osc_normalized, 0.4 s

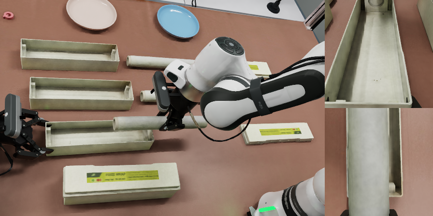R 298 -154 115, -3 16 -99, 100 2 -3, 42. L 290 171 31, 4 -87 -49, -100 -4 0, 81. Camera -113 183 892, 48 -36 -80, -17 -93 32

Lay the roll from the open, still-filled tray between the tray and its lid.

[0.007, -0.369, -0.020, 0.004, 0.005, -0.005, 0.94, 0.000, 0.000, 0.000, 0.000, 0.000, 0.000, 0.10]
